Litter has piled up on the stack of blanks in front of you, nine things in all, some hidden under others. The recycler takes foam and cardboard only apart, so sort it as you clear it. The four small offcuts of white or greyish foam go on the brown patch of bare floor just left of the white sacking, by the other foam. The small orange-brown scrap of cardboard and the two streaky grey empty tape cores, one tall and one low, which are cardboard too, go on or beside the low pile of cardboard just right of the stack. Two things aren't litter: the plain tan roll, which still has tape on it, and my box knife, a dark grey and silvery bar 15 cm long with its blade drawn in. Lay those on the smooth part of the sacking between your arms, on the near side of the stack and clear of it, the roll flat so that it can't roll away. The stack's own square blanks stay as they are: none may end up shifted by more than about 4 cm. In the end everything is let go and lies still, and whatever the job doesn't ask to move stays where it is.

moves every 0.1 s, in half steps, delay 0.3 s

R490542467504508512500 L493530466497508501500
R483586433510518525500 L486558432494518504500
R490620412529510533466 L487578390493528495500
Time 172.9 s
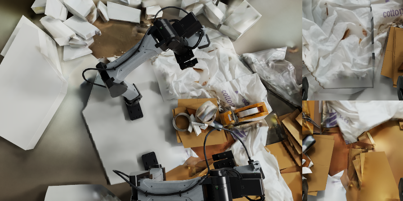C576 R575696234547587513529498404098 L540697346546588514530500404098

R504624415546496531466 L496574372495532484500
R513594456558466516462 L496572363494532475486
R517564500564444499477 L496570365491528471486
R507516536553440482490 L489570365487528470469
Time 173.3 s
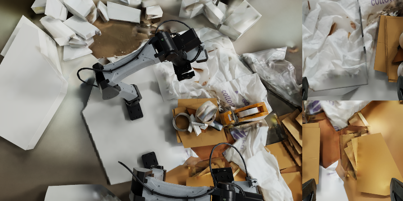C576 R572711220534593514515509402073 L540709334547588506517498402098

R500486549537446473500 L488568365485528469475
R501476540524464474500 L485560372484526471469
R504482527515480482500 L487554379484522473480
R505488516510490489500 L498530413486508474483
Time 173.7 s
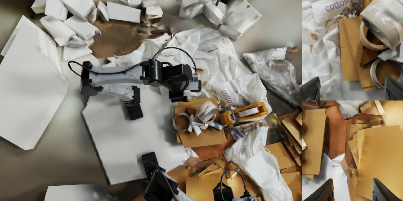C576 R573724215521588543530536412043 L540722309562577489492493401066

R502492511507494492500 L509512442488496475491
R501492509506496494500 L521486482489484477500
R501494509506498496500 L523474506492480480500
R500494506505500498500 L516478516494482485500
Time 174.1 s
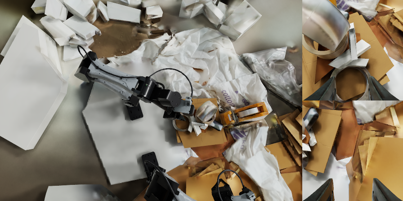C576 R573722219522584550542538418043 L540730287571564470472487405035

R499496504 L507486511497490490500
L501494509499494496500
L502494505
L501494504
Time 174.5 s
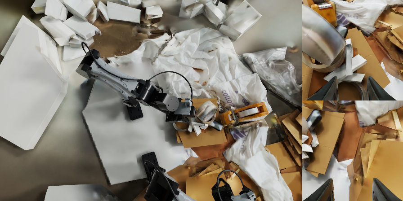C576 R574722219523582552544539419043 L543728285578556472477485404033

L501494504
L501494504
L499496502
hold
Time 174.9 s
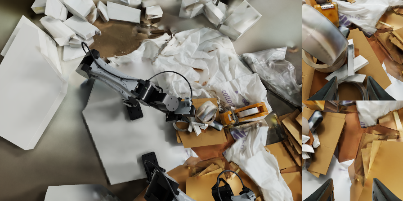C576 R574721220523582553544540419043 L543727286579555473478485404033

hold
hold
hold
L493546502504502508500
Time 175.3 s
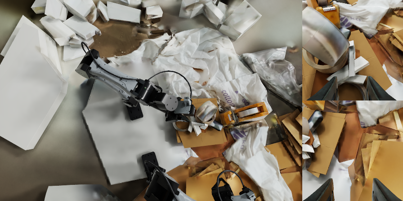C576 R574721220523582553544540419043 L543727286580554474479485403033

L484590503507502515500
L493610502509500516500
L508600496508498513500
L530568493504498506500
L541552491503496503500
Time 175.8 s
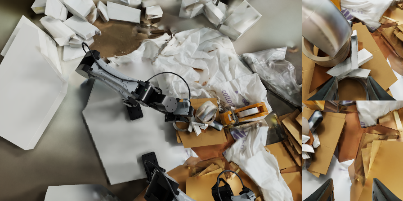C576 R574721220523582553544540419043 L542735287578557475479486403033

L542530489500498500500
L539518490499500497500
L527506495499500497500
L518496496498502495500
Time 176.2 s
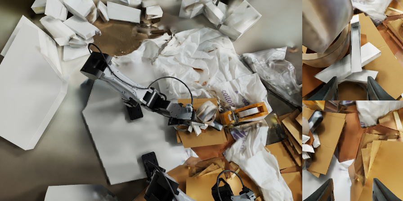C576 R573721220523582553544540419043 L547745284578558476480487403033

L511494498
L506500500
L501506503
L501506503
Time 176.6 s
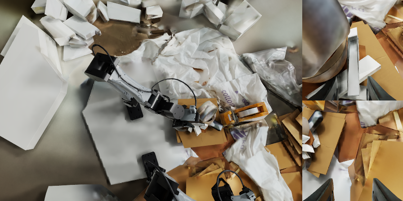C576 R573721220523582553544540419043 L552745282580554475480485403033

L501506503501502503495
L503506503501502503495
L502506501501502503490
L501504498501502503490
L501500498502502501490
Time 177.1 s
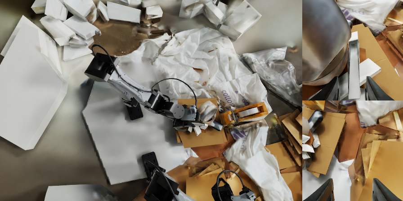C576 R573721220523582553544540419043 L552745282581553475480485403030

L501498498500500500490
L500498500500500500492
L502498501500500500493
L502498501500500500494
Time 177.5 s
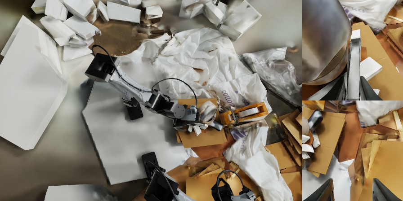C576 R573721220523582553544540419043 L552746282580554475479486403015

L500498500500500500495
L500498500500500500495
L502498501500500500505
L506472489498502495500
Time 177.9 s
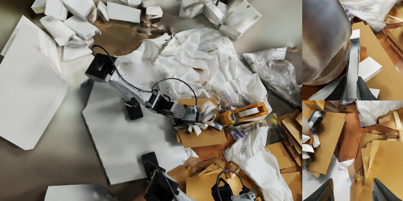C576 R573721220523582553544540419043 L552746282580554475479486403011

L510446476495504490500
L500422470494504487500
L490404467491504484500
L471382467489504483500
L460370469487502483500
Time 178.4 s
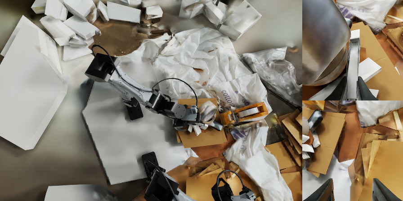C576 R573721220523582553544540419043 L552744282579555474478486403011

L457392483489496488500
L460424501493490495500
L475468519501484503500
L487488525503482503500
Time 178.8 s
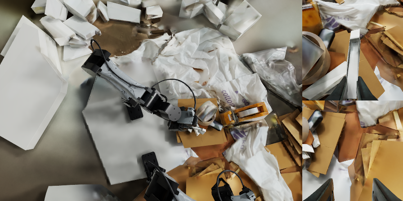C576 R573721220523582553544540419043 L546730276579552468471485405011

L500486519501484498500
L503480510496490494500
L503474503494492494500
L502476501494494494500
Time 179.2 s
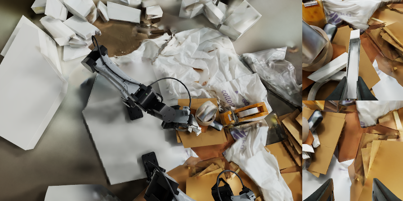C576 R573721220523582553544540419043 L540728278578557473476487404011

L502474501494496492500
L503474499494496492500
L503478499496496494500
L503484499
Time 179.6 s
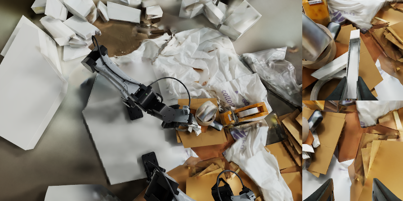C576 R573721220523582553544540419043 L540728279578557475478487403011

L502492501
hold
hold
hold
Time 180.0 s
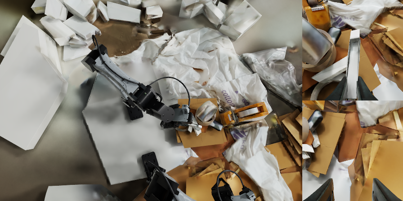C576 R573721220523582553544540419043 L541725279580555475479486403011

R498500531504496506500 L508452496496500494500
R496498560507492511500 L515402494489500488500
R485494605513496524500 L520402553489480490500
R475492635520502534500 L519438617490462499500
R486492639525518555500 L510492673487446513500
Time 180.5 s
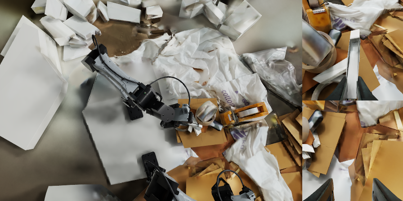C576 R573721221522582553544540420043 L541721279581553475480485403011

R504494630528532571500 L501510687479444518500
R500498629527540592495 L494520671469452521500
R493500631527542605495 L493522648464464519500
R483490636528540609495 L492520622457478513500
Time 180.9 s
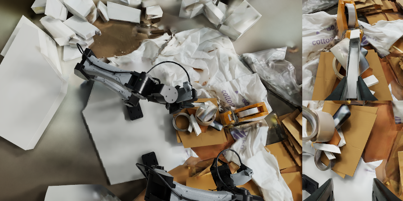C576 R569721242505580560538554425043 L544711302586551496508479402011

R484482638526540608500 L496524611456488512500
R492472622524538597500 L488526604452490509500
R498464603523538586500 L481522604454488503500
R511462572521534562500 L462530603456484498500
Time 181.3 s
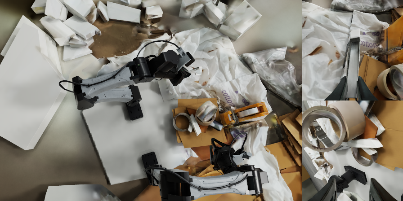C576 R565723262475566570492571430036 L541713334578561517545466417011

R521466550517528544500 L446530606460478495500
R519478530511518529500 L424544598459472490500
R514488522509510518500 L410554594459468484500
R513496517506504508500 L403554585464470475500
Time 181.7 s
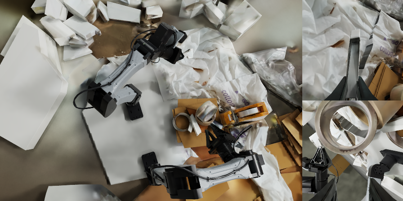C576 R562719275465547581453566441036 L534720357569570516563452439011

R512500515504502506500 L402554581469472468500
R510502514 L399556571472474465500
R511502512 L397556566474476464500
R509502510 L394554563481478464500
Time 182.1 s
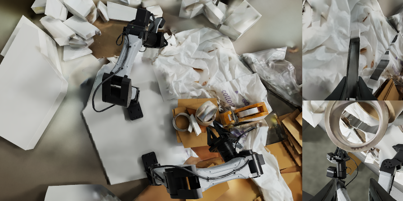C576 R563717277466542584444563446036 L516728376567571520573439469011

R508500507 L390546568486478466500
R505496504 L387544571492476468500
R503496503 L384546572495476471500
L385550570493474472500
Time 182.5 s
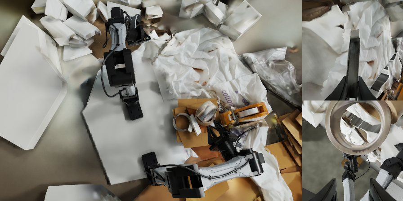C576 R564718278466540585442562447036 L495739389571566523568427497011

L385552570493472472500
L412558552490476473500
L438564532486478474500
L475568510489486477500
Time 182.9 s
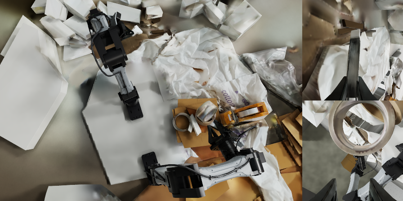C576 R564717279466540585443563448036 L474749402573561531560421514011

L494570500491490478500
L503562499496494482500
L504558495499494485500
L504540495502496488500
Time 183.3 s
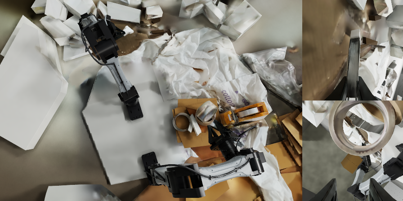C576 R564717279466540585443563448036 L464760408574558534553419525011

L505526491500496487500
L506518489498496487500
L509516486497496484500
L509516486497496484500
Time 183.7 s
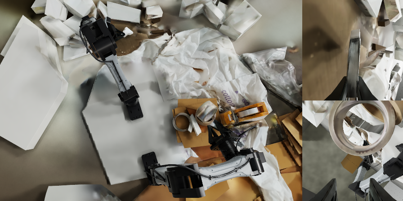C576 R565717279466540585443563448036 L462766410573558535553419523011

L509516486497496484500
L510518484497496484500
L510518484497496484500
L507514486496496488500
L505506493498498493500
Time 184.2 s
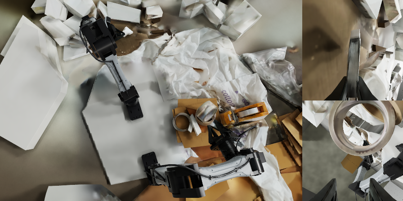C576 R565717279466540585443563448036 L462767410573558536553418522011

hold
hold
hold
hold
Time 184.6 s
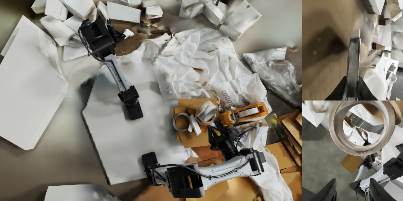C576 R565717279466540585443563448036 L463768408576554536548416525012

hold
R502524505490498516500 L498502499500500500516
R504550512481496531500 L498502499500500500516
R491576514463494551500 L500500500500500500509
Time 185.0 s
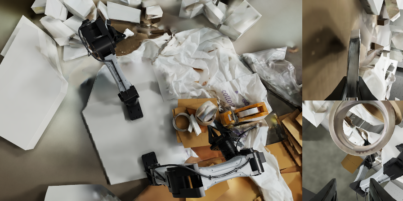C576 R565717279466540585443563448036 L463768408576553536547416525012

R473586510449496563500
R456568512449496556500 L469480504505496504500
R447552518450498548500 L435460509510492508500
R452538517460502537500 L461422501513504511500
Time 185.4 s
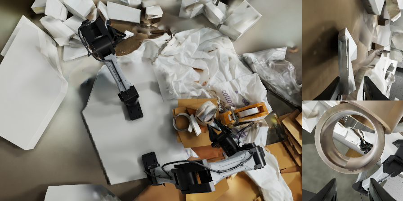C576 R565725282457542580435547440036 L463769408576553536547415525026

R457536513468506531500 L501390496518518515500
R475528504478510522500 L572378481521538518500
R491518501485510514500 L617366479528552524500
R493508495490508509500 L643372473534562529500
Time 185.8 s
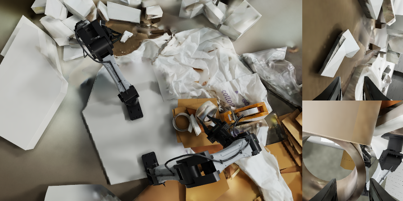C576 R559733286446547569430520431036 L458764406576553538544415529026

R489506494493504508500 L646386464534566531500
R488504492495502507494 L641400447532566530500
R486504491496500505494 L638408438532566530500
R488504492497500503488 L630412422534564531500
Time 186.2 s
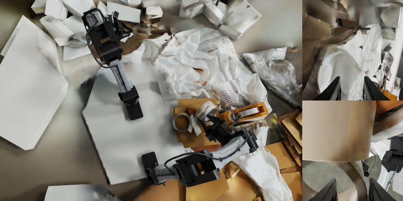C576 R559735288446548569427513433036 L477746401581555521555417508026

R488504492497500503488 L625414408533564528500
R489502494497500503488 L610424390533566526505
R493500495497500501489 L601438378536570523505
R495496496498500499491 L587450363543578517508
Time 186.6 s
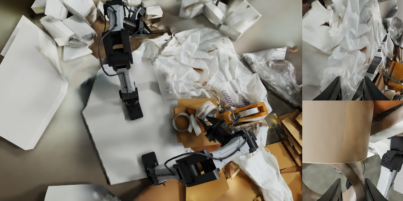C576 R558736288445548569426511434023 L502733390578563498561424478026

R497496497501500498493 L579458345547586510506
R502478501502500494495 L562472339546588507507
R509462505503500491495 L550480342545586505500
R507440505508502488504 L532490378539568505500
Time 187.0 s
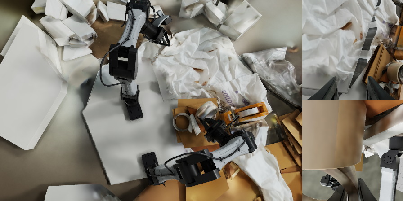C576 R557736287445548568426509433012 L522724369568571479550435443035

R508424503512502483500 L518496411535550504500
R504414499522502478500 L502500458526526505500
R507410498531502472500 L494500487520510505500
R509428505534500474500 L491498501513504505500
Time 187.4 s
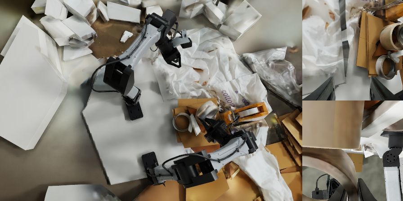C576 R556732287446549568426510433012 L532721345554576465518449416040

R515446512536500476500 L492496499511502504500
R515466512527498482500 L493494495510504501500
R516474510519500488500 L493494495510504501500
R514478507514500490500 L495494496508504501500
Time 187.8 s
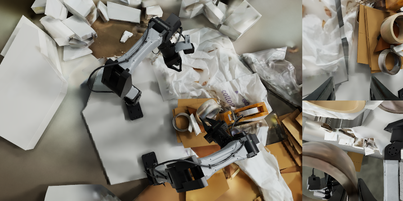C576 R555722286450547572428523435012 L533722342551579466513454412040

R515480505513502492500 L496492494508504501500
R515482505511502491500 L496492494509502499500
R515482505511502491500 L497492497507502498500
R513484505509502493500 L498496499
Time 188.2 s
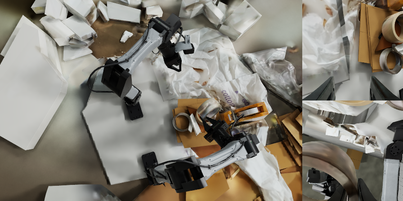C576 R555721287450545574429529435012 L532722342550580467513455412040

R509488503506500496500
R504494501
hold
hold
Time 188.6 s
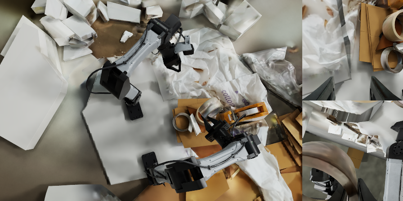C576 R557719287452543576430533437012 L532721342550581469512458410040

hold
R500504500
hold
hold
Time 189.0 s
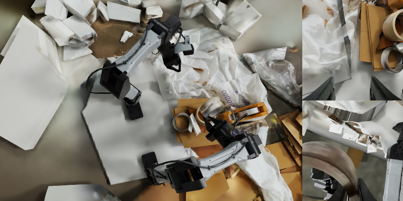C576 R557718288453543577430535438012 L532721342550581469512458410040

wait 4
R517496474500506487500
R537490449500510475500
R545486406492508449500 L519500464503520503500
R542480379484500423500 L536500426509542505500
R541486362464488407500 L551506389521566514500
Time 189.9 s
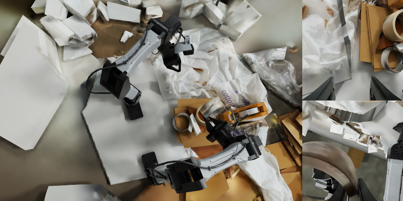C576 R559718286455543578429536439012 L532721342550581469512458410040

R543496356449478404500 L558508376531578519500
R541520349429472418500 L559514379542578525500
R536536339415472435500 L558520387550572528500
R526550321412476448500 L542524392556564521500
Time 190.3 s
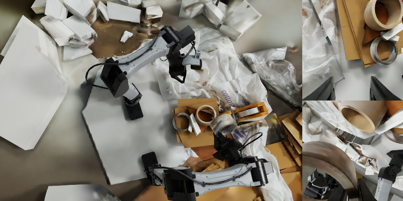C576 R569715267477562575441553439012 L538723326535585460485463409040

R517554305414480455500 L528524393559560512500
R529562300428480464500 L532518395561556500500
R532576308441480480500 L551514395558556490500
R508604348458472500500 L560514405556550485500
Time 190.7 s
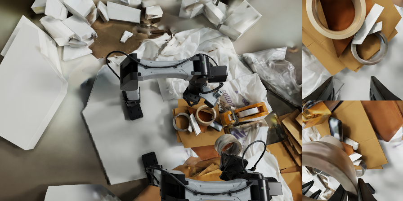C576 R576720242497589546463542417012 L548727300505595470444478420040

R475630388468466519500 L560512413552544484500
R463634424476466521500 L549504445548534485500
R474620440476470513500 L542498470541528485500
R483604458480476508500 L528490505532516488500
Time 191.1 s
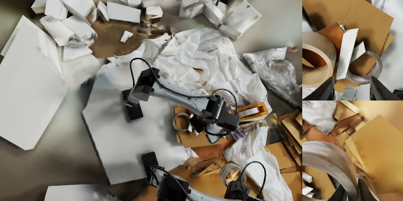C576 R582731214508597522472523407012 L554731277500600495417497444040

R484594473485482506500 L519486524524510491500
R489578483490488505500 L512486527517504493500
R492566487492494504500 L512488519511500493500
R498544489494496500500 L512492515508498494500
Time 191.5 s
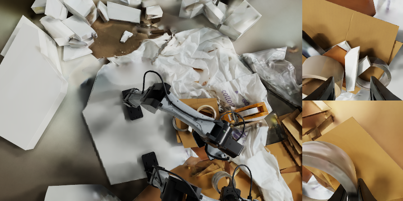C576 R581749206502599513484513402012 L558733269505599512409509459040

R499530489494498500500 L511492512506498496500
R494520492493498502500 L509492511506498496500
R490518492494500504500 L509492511506498496500
R487518495496500505500 L507494509
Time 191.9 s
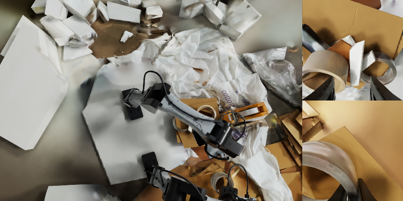C576 R582756204505599511488511401012 L558732271506599516409512461040

R487518495496500505500 L507496505
R487518495496500505500
R487518495496500505500
R489514496496500505500
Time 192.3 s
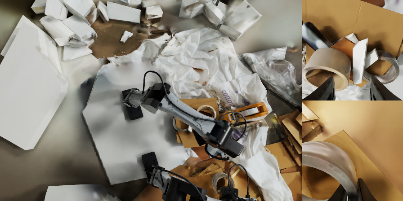C576 R583756204506599510488511401012 L559731272508598518409514461040

R493508495
R497506497
hold
hold
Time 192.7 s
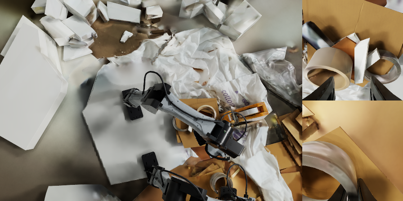C576 R582758203504600509488509401012 L559731272508598518409515461040

hold
hold
hold
R500500500500500500516 L500530500505500510500
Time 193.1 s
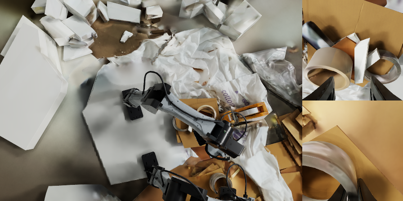C576 R581759203503600508488509401012 L559731272508598518409515461040

R500500500500500500516 L502558501510500520500
R500500500500500500510 L495580507514500528500
L487582513513500530500
R515466493498500493500 L480566521510498527500
R529434484494500485500 L473558529509498524500
